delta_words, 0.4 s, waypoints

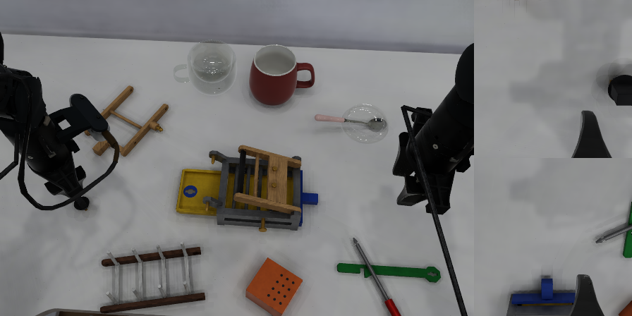R 232 539 298, -10 99 0, -8 0 -100, 40. L -267 614 349, 0 100 4, 65 3 -76, 41. Camera 694, 0 84 54, 100 0 0

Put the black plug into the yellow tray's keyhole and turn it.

R right 0 tipaway 0 close 1 L right 8 down 2 near 10 tipnear 3 open 1
